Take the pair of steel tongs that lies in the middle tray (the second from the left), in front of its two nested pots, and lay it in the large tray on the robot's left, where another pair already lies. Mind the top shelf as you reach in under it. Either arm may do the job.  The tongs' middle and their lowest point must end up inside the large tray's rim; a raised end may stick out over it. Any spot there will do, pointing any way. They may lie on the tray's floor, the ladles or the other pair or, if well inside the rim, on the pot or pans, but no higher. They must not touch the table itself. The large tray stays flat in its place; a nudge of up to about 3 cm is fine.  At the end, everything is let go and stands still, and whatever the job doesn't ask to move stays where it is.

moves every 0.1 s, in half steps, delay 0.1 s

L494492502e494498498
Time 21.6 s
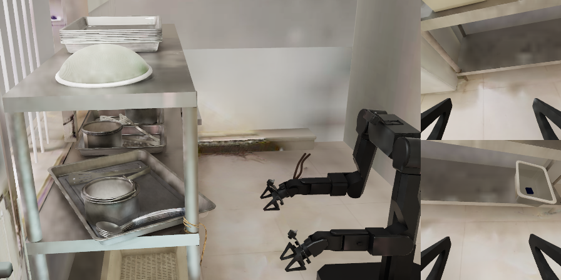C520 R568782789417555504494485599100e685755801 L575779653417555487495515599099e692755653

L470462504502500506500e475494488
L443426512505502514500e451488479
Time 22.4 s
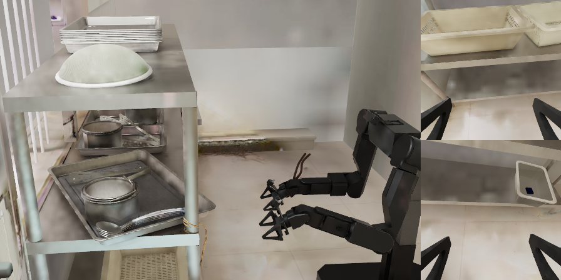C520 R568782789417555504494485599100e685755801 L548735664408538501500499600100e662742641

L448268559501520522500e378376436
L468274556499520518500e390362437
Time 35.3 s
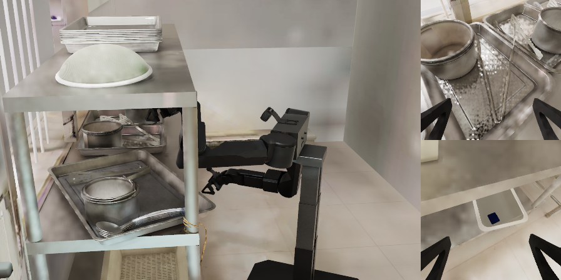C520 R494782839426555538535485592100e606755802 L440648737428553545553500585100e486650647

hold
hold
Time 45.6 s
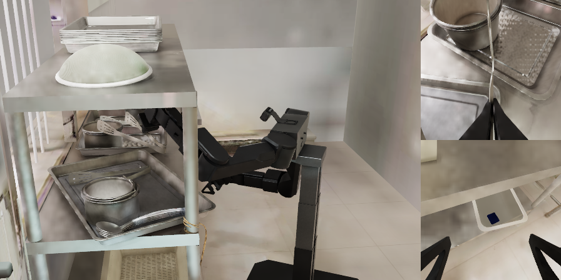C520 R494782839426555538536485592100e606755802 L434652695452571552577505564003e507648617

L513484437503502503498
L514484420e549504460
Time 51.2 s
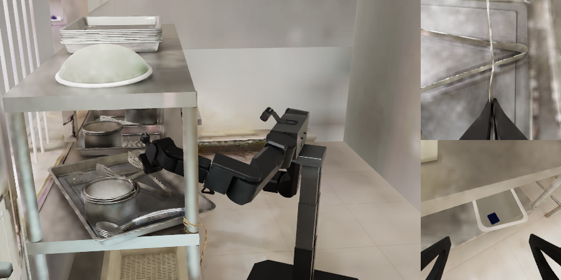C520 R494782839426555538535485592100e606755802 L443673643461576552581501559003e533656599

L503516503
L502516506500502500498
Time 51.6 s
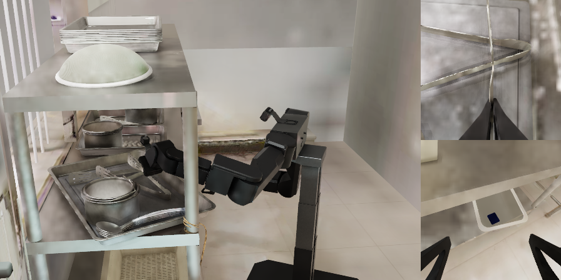C520 R494782839426555538535485592100e606755802 L443675642460575553581501559003e533656599

hold
hold
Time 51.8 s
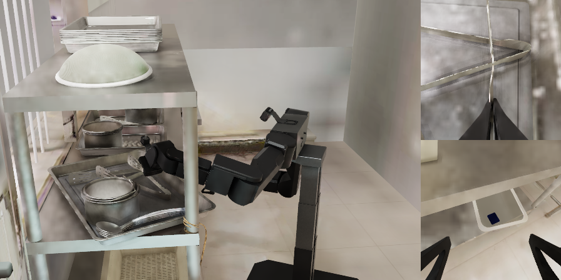C520 R494782839426555538535485592100e606755802 L443675642460575553581501559003e533656599

hold
L501500504501502502532
L501498504501502502532
L501500502500500500524
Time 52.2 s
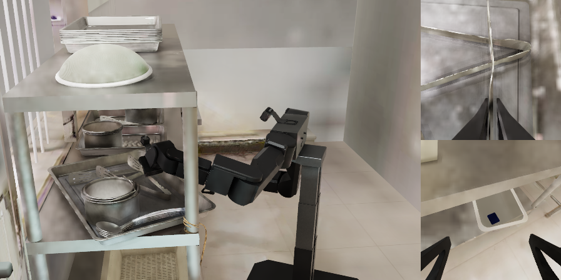C520 R494782839426555538535485592100e606755802 L443675642460575553581501559029e533656599

L501500502500500500506
hold
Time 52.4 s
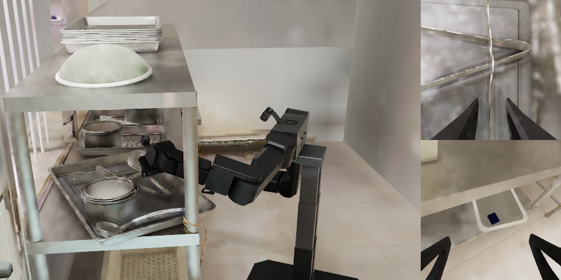C520 R494782839426555538535485592100e606755802 L443675642460575553581501559034e533656599

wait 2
L504474499
L507448495
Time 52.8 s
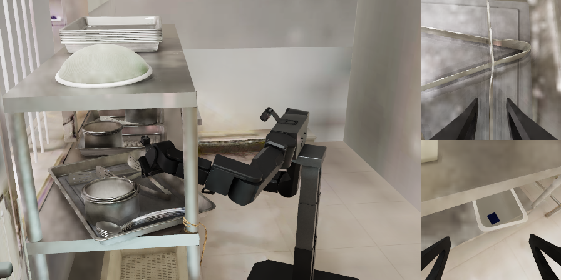C520 R494782839426555538535485592100e606755802 L443675642461576552581501559034e533656599

L503420503507498506500
L503406507510494509500
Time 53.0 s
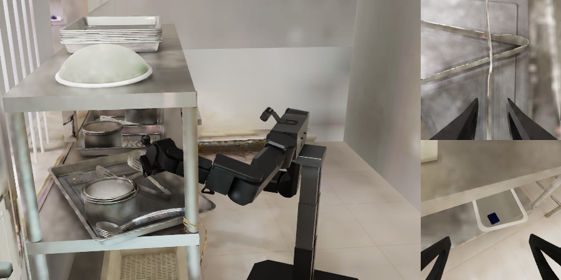C520 R494782839426555538535485592100e606755802 L445670640461576551579499561034e534656598

L508402521511492513500
L513398536515492516500
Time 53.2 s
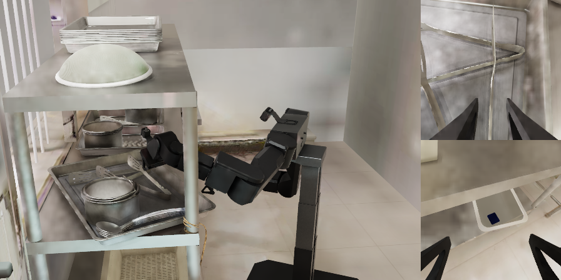C520 R494782839426555538535485592100e606755802 L445664639458574552576498565034e535656598

L515432535507500512500
L510468526499506509500
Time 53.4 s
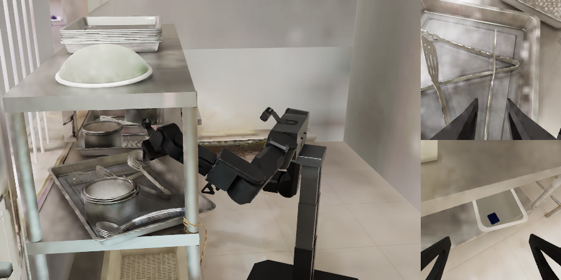C520 R494782839426555538535485592100e606755802 L446656641453570553574498568034e535656598

L504490516499506503500
L504490516
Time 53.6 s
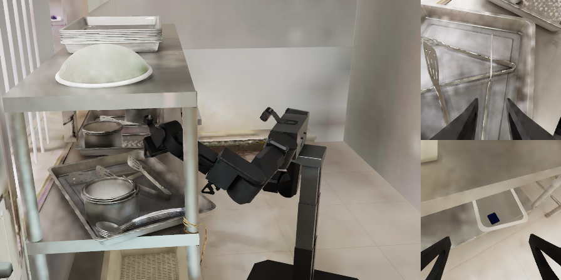C520 R494782839426555538535485592100e606755802 L446655641453570554574498567034e536656598

L501490515
L501490515
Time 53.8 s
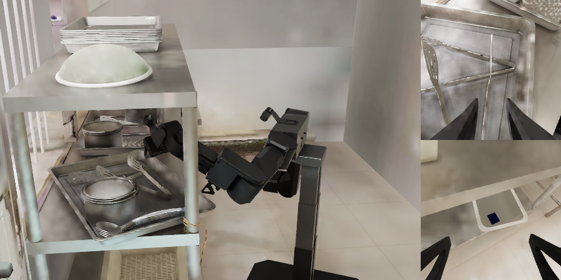C520 R494782839426555538535485592100e606755802 L446655641453570554574498567034e536656598

L501490515
L501490515
L501490515
L501490515
L501490513
L501490513
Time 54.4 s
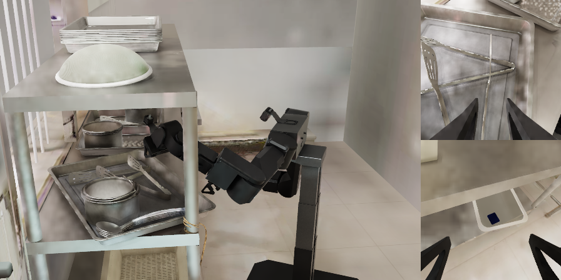C520 R494782839426555538535485592100e606755802 L446654642453570554575499566034e535656598

L501494508
L502494506
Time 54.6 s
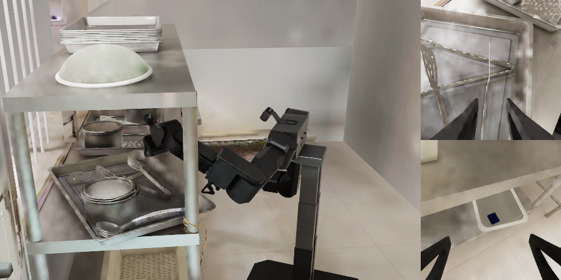C520 R494782839426555538535485592100e606755802 L446654642453570554575499566034e535656598

L502494506
L502494506
L502494506
L502494506
L501496504
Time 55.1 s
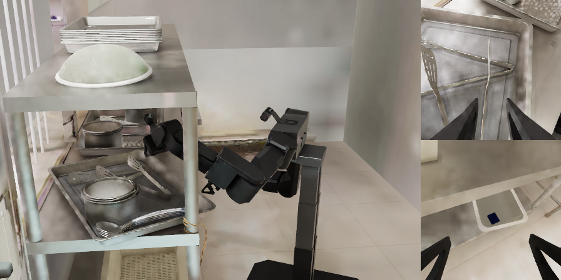C520 R494782839426555538535485592100e606755802 L446654643453570554575499566034e535656598

hold
hold
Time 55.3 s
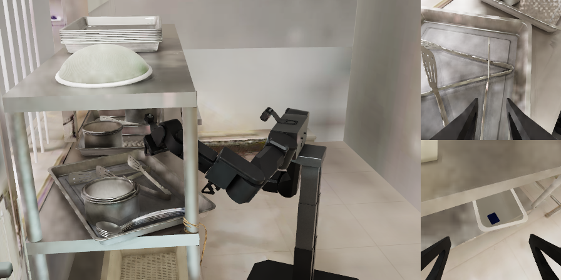C520 R494782839426555538535485592100e606755802 L447654643453569555575499566034e535656598

hold
hold
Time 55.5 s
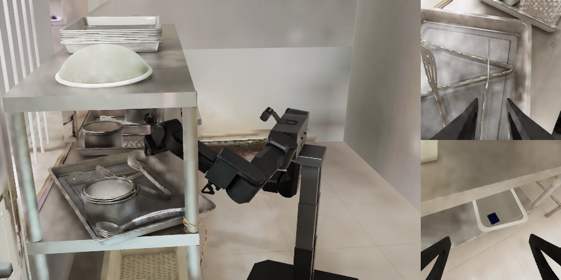C520 R494782839426555538535485592100e606755802 L447654643453569555575499566034e535656598

hold
hold
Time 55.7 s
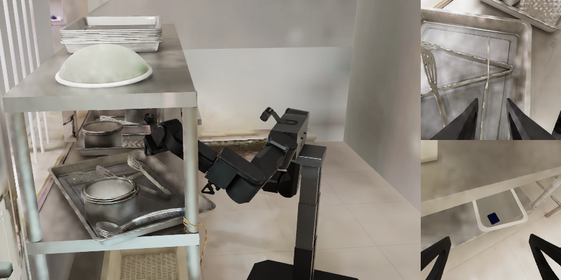C520 R494782839426555538535485592100e606755802 L447654643453569555575499566034e535656598

hold
hold
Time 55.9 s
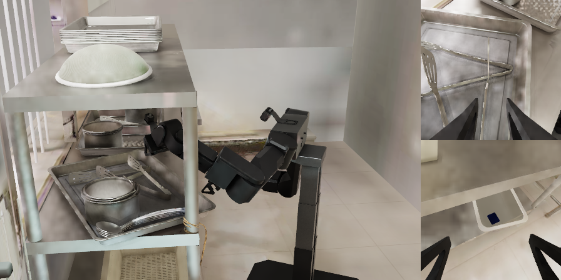C520 R494782839426555538535485592100e606755802 L447654643453569555575499566034e535656598

hold
hold
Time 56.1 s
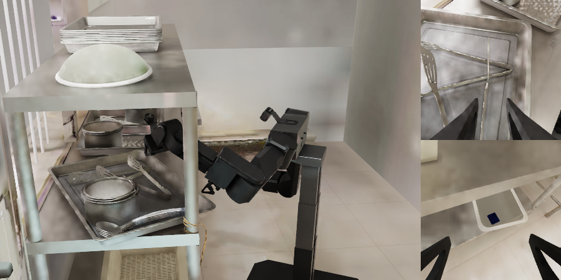C520 R494782839426555538535485592100e606755802 L447654643453569555575499566034e535656598

hold
hold
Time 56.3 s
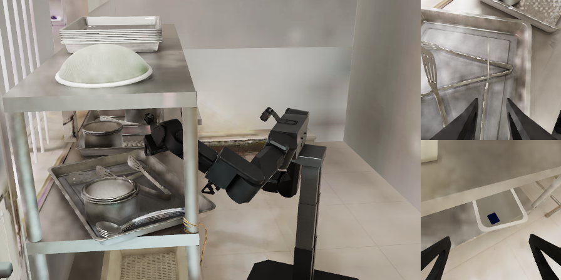C520 R494782839426555538535485592100e606755802 L447654643453569555575499566034e535656598

done
